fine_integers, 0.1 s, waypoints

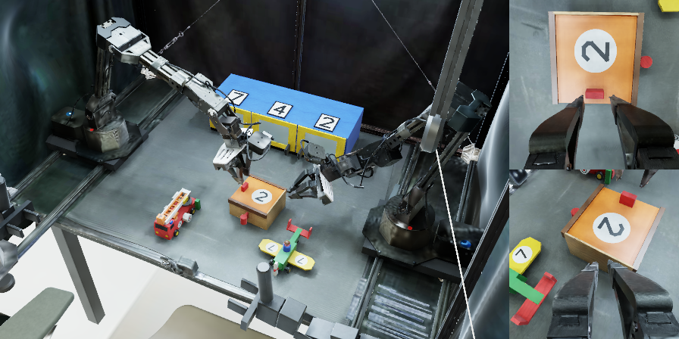R -36 -165 93, -35 77 -54, 91 42 2, 9. L -48 -28 109, 0 -32 -95, -100 6 -2, 27. Camera -963 -468 1076, 67 30 -68, 41 -91 0
-3599,-16488,9269,-11835,-18722,-6728,857,-4773,-2775,10908,19837,-21148,3533,2658

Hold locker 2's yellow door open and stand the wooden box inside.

-2117,-16393,9225,-13106,-18645,-7113,2800,-5713,-2545,11507,20106,-20350,4643,2609
